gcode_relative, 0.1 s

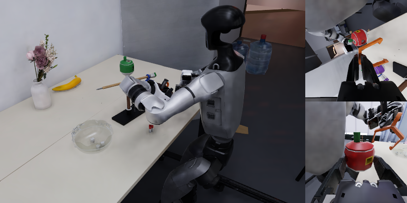R 144 -15 133, -40 92 -1, 92 40 0, 60. L 178 71 193, -22 -89 -40, 37 30 -88, 6. Camera -264 889 718, 46 -72 -52, -84 -54 0

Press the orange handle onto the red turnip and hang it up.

T1 G91 G1 X0.3 Y0.0 Z0.3 A0.0 B0.0 C0.0 S45.1
T2 G91 G1 X-4.2 Y-6.9 Z6.2 A-2.9 B-0.4 C-2.4 S0.0
